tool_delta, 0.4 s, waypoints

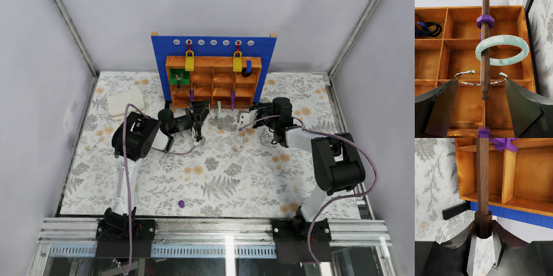R 206 866 640, -49 46 74, 0 -85 53, 21. L 2 865 633, 94 -2 33, 0 100 4, 65. Camera 981, 0 87 50, 100 0 0

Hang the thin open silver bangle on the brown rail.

R500500500500500500488 L506506517499498497488
